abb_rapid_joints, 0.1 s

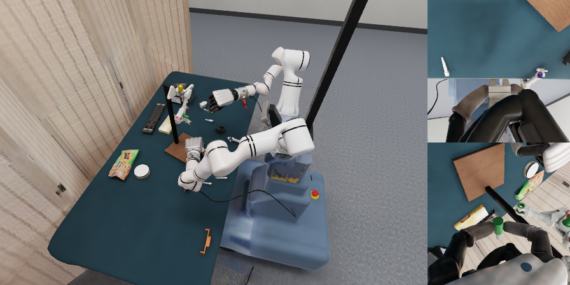R joints 10 -90 36 -110 -123 38 -46, 361 -65 245, 65 30 -70, 30 74 60, 12, tips 14 97 113, 5 113 148, -8 77 94, -25 82 78, -43 76 77. L joints -64 -83 16 -56 114 71 -32, 362 91 114, -50 -37 -78, 35 -91 21, 23, tips 18 95 116, 44 116 141, 34 76 79, 51 74 70, 61 81 51. Camera 133 785 1053, 15 -63 -76, -97 -24 0
T_ROB_R: MoveAbsJ [10.4,-89.8,36.3,-110.4,-123.1,38.2,-46.5], vmax, fine, tool0;
T_ROB_R: g_MoveTo 11.7;
T_ROB_R: Set_thumb [14.3,96.7,112.9];
T_ROB_R: Set_index [4.5,112.9,147.5];
T_ROB_R: Set_middle [-8.0,77.4,93.8];
T_ROB_R: Set_ring [-24.7,81.6,77.5];
T_ROB_R: Set_little [-43.2,75.6,77.1];
T_ROB_L: MoveAbsJ [-63.7,-83.1,15.9,-55.7,113.7,71.2,-32.0], vmax, fine, tool0;
T_ROB_L: g_MoveTo 23.2;
T_ROB_L: Set_thumb [18.2,95.4,115.5];
T_ROB_L: Set_index [44.2,116.4,141.0];
T_ROB_L: Set_middle [34.2,75.6,78.7];
T_ROB_L: Set_ring [50.9,74.4,69.8];
T_ROB_L: Set_little [60.8,80.5,51.3];

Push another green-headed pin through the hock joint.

T_ROB_R: MoveAbsJ [11.4,-91.2,36.8,-110.2,-122.9,36.6,-47.9], vmax, fine, tool0;
T_ROB_R: g_MoveTo 0.0;
T_ROB_R: Set_thumb [14.3,96.6,113.2];
T_ROB_R: Set_little [-43.2,75.6,77.0];
T_ROB_L: MoveAbsJ [-63.0,-83.5,14.8,-57.0,109.5,68.2,-37.0], vmax, fine, tool0;
T_ROB_L: g_MoveTo 0.0;
T_ROB_L: Set_thumb [18.3,95.3,115.8];
T_ROB_L: Set_index [44.2,115.9,140.8];
T_ROB_L: Set_middle [34.2,75.6,78.6];
